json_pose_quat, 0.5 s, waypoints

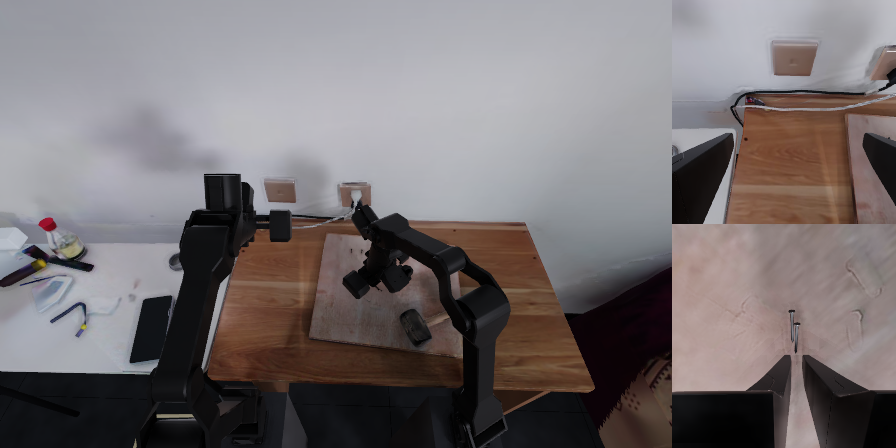R 343 -45 37, 7 5 -100, -66 75 -1, 8. L 348 235 276, 75 0 -66, 0 -100 0, 86. Camera -118 47 838, 63 1 -77, 2 -100 0
{"right": {"position": [0.343, -0.045, 0.037], "rotation": [0.039, -0.355, 0.934, 0.009], "gripper": 0.008}, "left": {"position": [0.348, 0.235, 0.276], "rotation": [0.002, 0.910, 0.001, 0.415], "gripper": 0.086}}

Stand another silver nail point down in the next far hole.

{"right": {"position": [0.343, -0.044, 0.027], "rotation": [0.039, -0.358, 0.933, 0.012]}, "left": {"rotation": [0.002, 0.910, 0.002, 0.415]}}
